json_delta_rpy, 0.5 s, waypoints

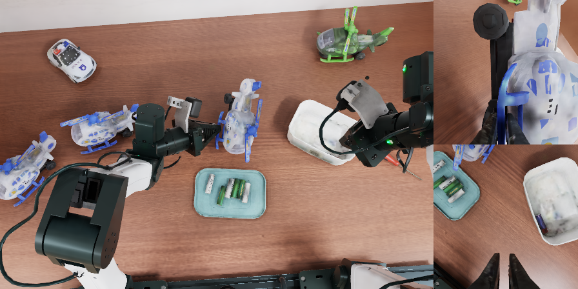R 263 -224 268, 24 30 -92, 60 -79 -11, 6. L 373 18 92, 37 -86 -36, -57 -51 64, 6. Camera 54 33 900, 32 -2 -95, -6 -100 0

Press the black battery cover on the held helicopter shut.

{"right": {"position": {"x": -0.8, "y": 0.5, "z": -0.9}, "rotation": {"roll": -0.5, "pitch": 0.6, "yaw": -0.2}}, "left": {"position": {"x": 6.7, "y": -1.6, "z": -11.7}, "rotation": {"roll": -8.2, "pitch": 26.2, "yaw": 1.3}, "grip": 0.00}}
